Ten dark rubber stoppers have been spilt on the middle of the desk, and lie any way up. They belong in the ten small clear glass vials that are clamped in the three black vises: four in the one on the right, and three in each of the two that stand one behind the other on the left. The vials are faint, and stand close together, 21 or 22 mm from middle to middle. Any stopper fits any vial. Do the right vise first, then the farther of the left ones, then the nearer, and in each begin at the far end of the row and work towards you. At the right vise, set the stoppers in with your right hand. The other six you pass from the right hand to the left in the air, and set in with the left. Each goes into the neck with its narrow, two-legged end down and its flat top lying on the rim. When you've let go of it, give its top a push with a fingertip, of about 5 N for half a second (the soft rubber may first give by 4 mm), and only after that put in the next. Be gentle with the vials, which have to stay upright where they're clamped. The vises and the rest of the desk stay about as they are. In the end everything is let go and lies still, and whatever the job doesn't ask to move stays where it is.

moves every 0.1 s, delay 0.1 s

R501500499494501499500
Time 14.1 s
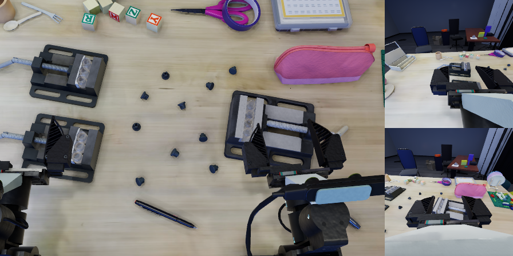C570 R553670316490510599599497510097 L436668314499505600600506501097

R503501498488501498500
R502483501482502496460
R498461504482502494460
R487457510482499493460
R477467513482497493475
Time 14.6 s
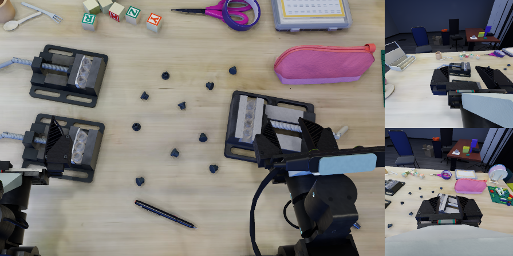C570 R551663318489532594599495513048 L436668314499505600600506501097

R484487508485499495485
R483501509483499495500
R480506510481500495500
R482498509487500497500
R479502511485499496500
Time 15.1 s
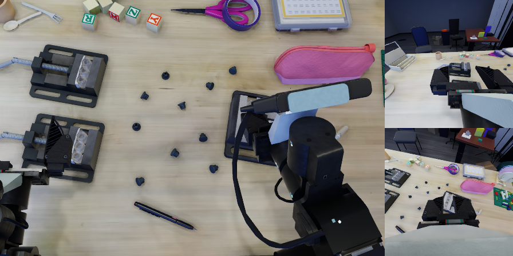C570 R539663324485555582597491524033 L436668314499505600600506501097

R480510510482500496500
R473511514480498495500
R471514515478498495500
R475524511475498494500
R475522508476498494500
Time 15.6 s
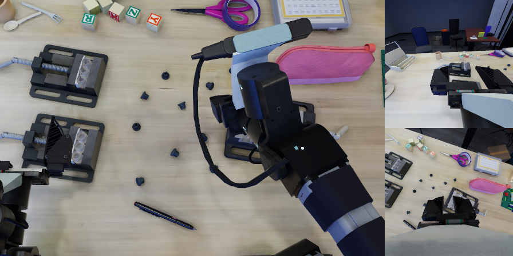C570 R529670330488575565595490530033 L436668314499505600600506501097

R474524506475497495500
R474528503473496495500
R476531500472496494500
R477532497471496494500
R478533494470496494500
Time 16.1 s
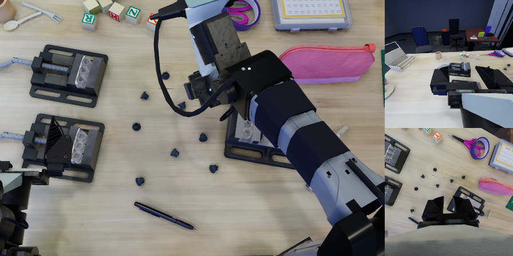C570 R518681338494593537592491537033 L436668314499505600600506501097

R479534492470496493500
R481535492470496493500
R484534491472496494500
R490525487477496495500
R495521485481497496500
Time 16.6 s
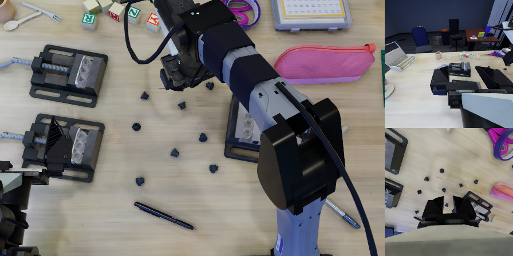C570 R508695345499599510591496542033 L436668314499505600600506501097

R497517484484497496500
R496516488487497497500
R497517488488497497500
R498515487488497497500
R498513487489497497500
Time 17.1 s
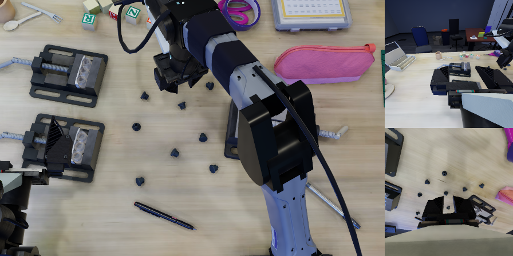C570 R506701346501600502590498543033 L436668314499505600600506501097

R499509487490497497500
R500509485490498497500
R501510484490498497500
R501512484490498497500
R501512484490498497500
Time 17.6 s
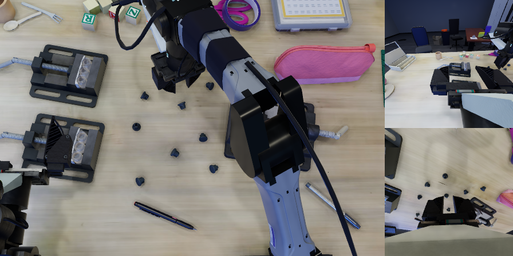C570 R505703347502600499590498544033 L436668314499505600600506501097

R501509485491498497500
R501506484492498498500
R501504484492498498500
R501504484492498498500
R502504484492498498500
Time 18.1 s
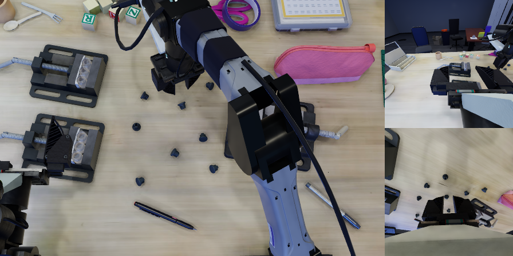C570 R505705347503600498590498544033 L436668314499505600600506501097

R502504485493498498500
R502503488494499498500
R501501492496499499500
R501500496
hold
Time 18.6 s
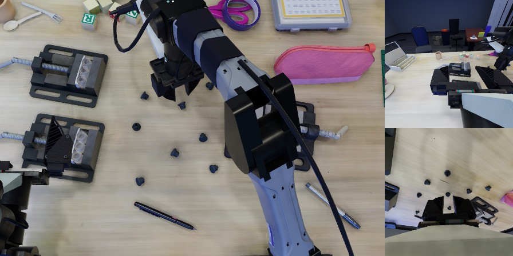C570 R506706343505600491589500546033 L436668314499505600600506501097

hold
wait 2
R501504499499500499500
R502509497498500498500
R502509497
R502512496497500498500
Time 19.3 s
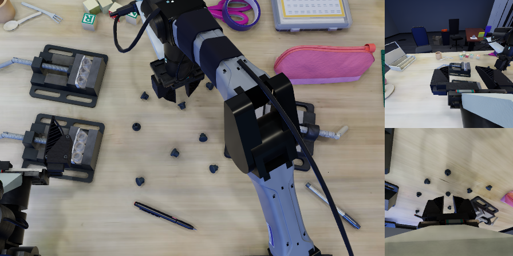C570 R506707342505599490589500546033 L436668314499505600600506501097

R502512495497500498500
R502513494497500498500
R502510494497500498500
R502511494497500498500
R502514493497500498500
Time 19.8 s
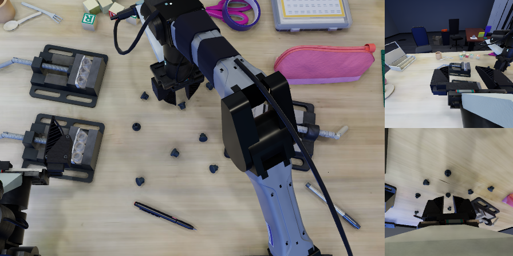C570 R506709342506599488589500546033 L436668314499505600600506501097

R503513494497500498500
R502512494497500498500
R502512496497500498500
R502511496498500498500
R501509497
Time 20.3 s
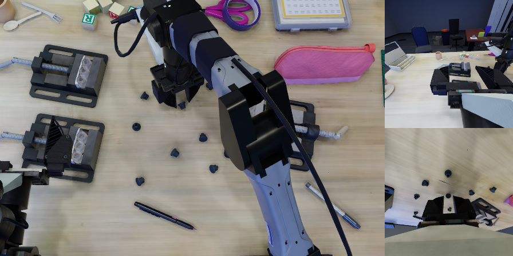C570 R506711341508599486589500546033 L436668314499505600600506501097

R501505497
R501505498
R501505498
R501505498
R502505498
R502504498
R501503500
R500501503
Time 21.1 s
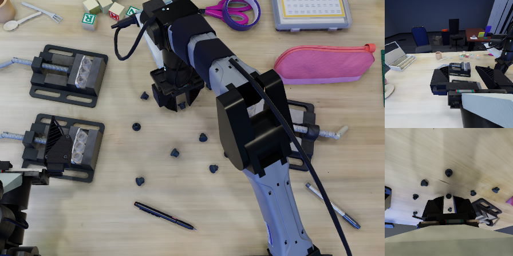C570 R507712339509598484589500547033 L436668314499505600600506501097

R499501503
R499500503
R499500502
hold
hold
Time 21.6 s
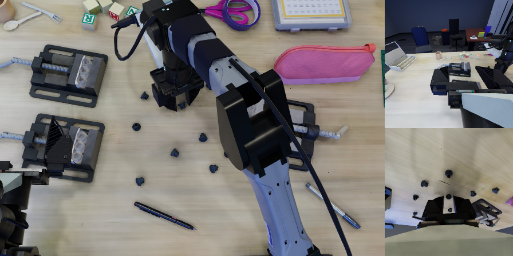C570 R507713340508599485589500547033 L436668314499505600600506501097

R500500501500500500478
R500500501500500500478
R500500501500500500488
hold
hold
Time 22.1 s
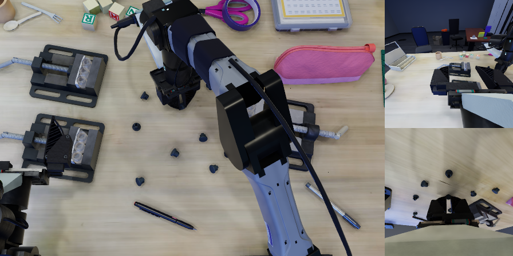C570 R507713340508598485588500547015 L436668314499505600600506501097

hold
R500500501500500500506
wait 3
R499492509506501502500
R497484518513503504500
R502476517519505506500
R507467515525507507500
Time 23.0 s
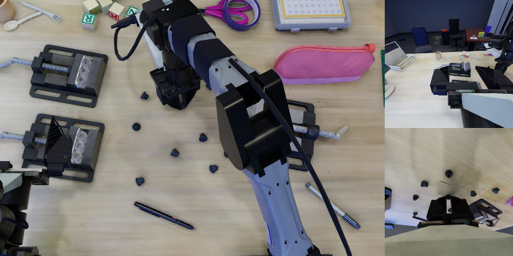C570 R507713340507599487589500546015 L436668314499505600600506501097

R511459516529508508500
R512454518531508508500
R512453521533509509500
R514455520533509509500
R517457519532510509500
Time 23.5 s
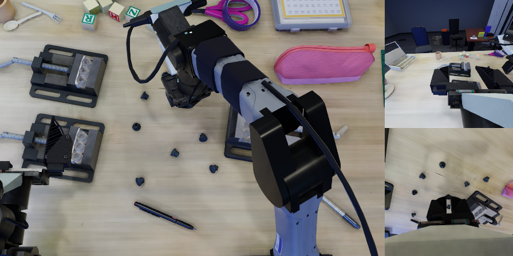C570 R512703338500599513592495539015 L436668314499505600600506501097

R518457520532510509500
R520456521533511510500
R521455520534511510500
R522455520534511510500
R522454521535511510500
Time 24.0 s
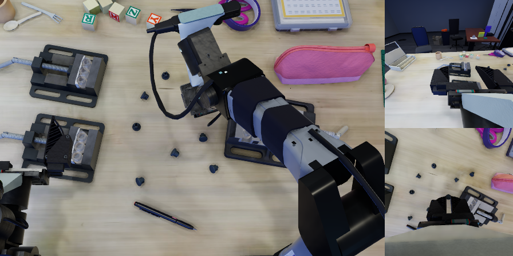C570 R519695337495592540595493529015 L436668314499505600600506501097

R523454521535511510500
R524453520535511510500
R525452519536510511500
R525450519537510511500
R526450518538510512500
